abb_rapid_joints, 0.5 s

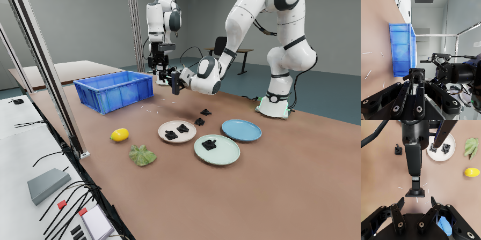R joints 86 22 -45 -100 19 115 -58, 438 -61 257, 1 2 -100, 100 5 1, 83. L joints -30 24 -6 -126 -120 109 64, 431 -16 245, 2 -100 0, 0 0 100, 18. Camera 1082 696 479, -64 -59 -49, -67 74 0
T_ROB_R: MoveAbsJ [85.5,22.1,-45.0,-100.2,18.6,115.5,-57.5], vmax, fine, tool0;
T_ROB_R: g_MoveTo 82.6;
T_ROB_L: MoveAbsJ [-29.6,23.7,-5.9,-125.7,-120.0,109.4,63.7], vmax, fine, tool0;
T_ROB_L: g_MoveTo 17.8;

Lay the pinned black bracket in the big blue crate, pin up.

T_ROB_R: MoveAbsJ [82.0,10.9,-43.2,-113.2,34.9,129.6,-73.3], vmax, fine, tool0;
T_ROB_R: g_MoveTo 82.3;
T_ROB_L: MoveAbsJ [-27.0,26.6,-6.1,-125.4,-121.5,99.1,66.2], vmax, fine, tool0;
T_ROB_L: g_MoveTo 0.0;
